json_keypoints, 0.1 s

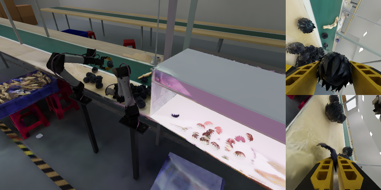R 220 73 31, 51 80 -31, 48 4 88, 6. L 323 189 217, 73 -60 -33, 51 15 85, 62. Camera -605 -729 825, 68 42 -60, 53 -85 0
{"right": {"points": [158.7, -23.4, 68.5, 213.7, 72.5, 20.0, 226.0, 73.4, 42.7]}, "left": {"points": [235.8, 261.3, 256.1, 343.9, 195.2, 251.4, 302.3, 182.9, 181.9]}}

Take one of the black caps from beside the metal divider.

{"right": {"points": [157.0, -25.1, 64.2, 212.1, 69.7, 14.2, 222.8, 71.0, 33.3]}, "left": {"points": [235.9, 261.4, 256.1, 341.1, 194.3, 246.7, 305.1, 183.7, 186.6]}}
